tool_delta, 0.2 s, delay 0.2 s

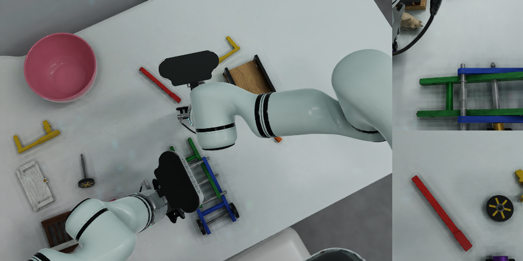R 3 936 274, -7 94 34, 98 0 21, 16. L -35 922 93, 29 93 23, 45 9 -89, 11. Camera 949, 0 97 23, 100 0 0

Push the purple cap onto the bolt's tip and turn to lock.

R500500500500500500484 L500501501518500507489
